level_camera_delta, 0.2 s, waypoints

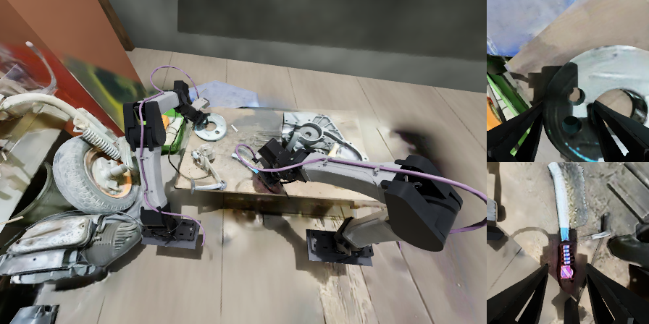R 58 648 300, -26 91 32, 77 -1 64, 52. L -257 704 652, 29 90 32, 76 -1 -65, 64. Camera 720, -5 87 48, 100 5 0

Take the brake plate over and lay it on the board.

R500500500499500500499 L499507495498499501459
